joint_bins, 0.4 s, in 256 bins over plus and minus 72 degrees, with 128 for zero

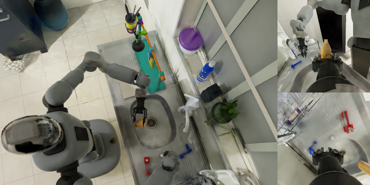R joints -127 -56 58 92 -87 31 16, 545 -241 81, 20 15 -97, -80 60 -8, 26. L joints 17 -45 34 -81 -43 -14 75, 392 -13 161, -35 -89 -30, -89 42 -20, 53. Camera 347 -166 1444, 8 28 -96, 96 -29 0

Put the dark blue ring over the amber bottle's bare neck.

122 139 134 132 171 115 89 65 128 128 128 128 128 128 128 31
